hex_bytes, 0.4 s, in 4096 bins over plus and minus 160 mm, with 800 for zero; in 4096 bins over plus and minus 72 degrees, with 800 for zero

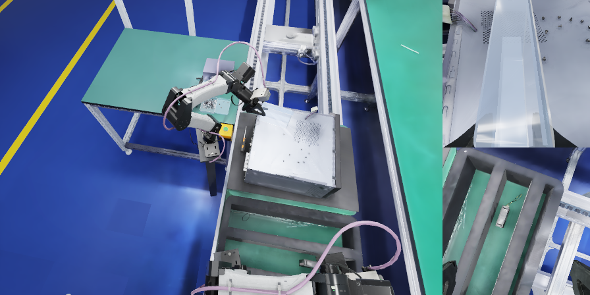R 320 712 -30, 47 88 7, 16 -1 -99, 90. L 190 818 622, 78 52 -35, -38 -6 -92, 31. Camera 1035, 0 88 47, 100 0 0

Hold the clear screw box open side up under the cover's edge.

8156458218C28138DC0009F59207F182E82D8BDFFF
